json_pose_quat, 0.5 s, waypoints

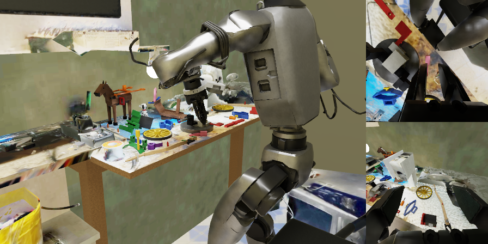R 165 -276 203, 90 36 -25, 37 -93 -3, 82. L 158 82 52, -18 -22 -96, -76 66 0, 18. Camera -363 749 302, 64 -71 -29, -74 -67 0
{"right": {"position": [0.165, -0.276, 0.203], "rotation": [0.126, -0.779, -0.141, -0.597], "gripper": 0.082}, "left": {"position": [0.158, 0.082, 0.052], "rotation": [0.130, 0.411, -0.900, 0.060], "gripper": 0.018}}

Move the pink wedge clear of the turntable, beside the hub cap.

{"left": {"position": [0.161, 0.078, 0.051], "rotation": [0.120, 0.389, -0.912, 0.053]}}
